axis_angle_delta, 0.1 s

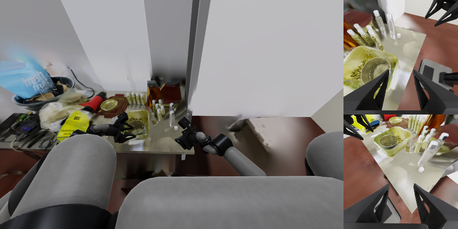R 450 14 135, 50 60 -63, 77 -64 0, 58. L 477 268 138, 33 -72 -62, -91 -42 0, 58. Base. Camera 64 58 706, 69 0 -72, 0 -100 0

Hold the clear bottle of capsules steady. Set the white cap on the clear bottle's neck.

right position: 0.0 0.0 0.0; gripper: 5.8
left position: 0.0 0.0 0.0; rotation: 0.83 -0.11 0.55 0.1; gripper: 5.7
base: 0.8 -0.4 0.0
